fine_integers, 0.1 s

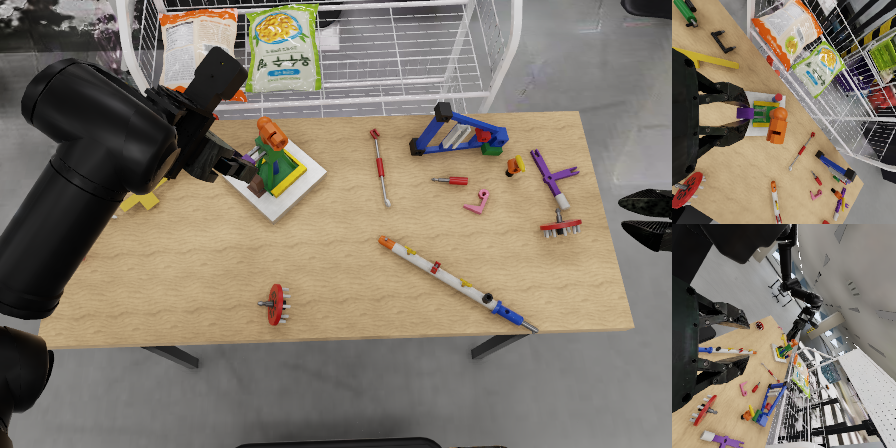R 404 -371 254, 26 92 -30, 79 -38 -48, 48. L 567 146 130, 34 -27 -90, -67 -74 -3, 21. Camera 157 10 846, 38 -2 -92, -3 -100 0
40404,-37050,25445,-18363,-7421,-8905,4789,56689,14606,13044,27382,-10618,6372,2125

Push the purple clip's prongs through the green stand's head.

40409,-37058,25448,-18362,-7410,-8899,4878,56893,14419,13050,27383,-10635,6411,0
